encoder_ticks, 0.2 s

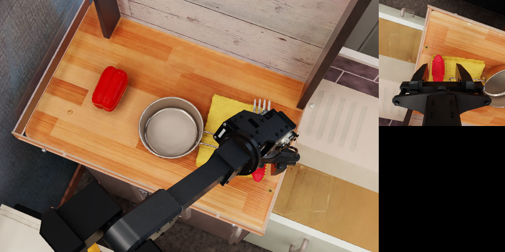R joints -22 11 24 3 56 -42, 279 -111 59, -1 0 -100, -32 95 1, 43. Camera 78 -91 765, 29 13 -95, 40 -92 0
1799,2171,2323,2080,2680,1566,43

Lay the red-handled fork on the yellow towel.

1798,2112,2304,2076,2748,1570,53
